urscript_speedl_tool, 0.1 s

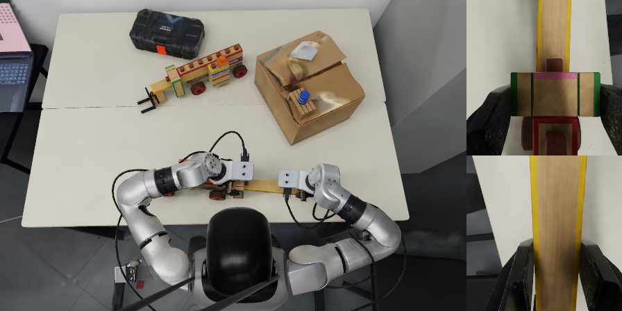R 180 951 214, -22 98 2, 10 1 99, 31. L 5 918 231, 51 86 -4, -8 -1 -100, 63. Camera 1034, -1 95 32, 100 1 0

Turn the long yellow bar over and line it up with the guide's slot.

speedl(in_tool([0.010, 0.000, 0.007, 0.00, 0.00, 0.00]), a=5) # right
rq_move(255) # right
speedl(in_tool([0.000, 0.000, 0.000, 0.00, 0.00, 0.00]), a=5) # left
rq_move(184) # left
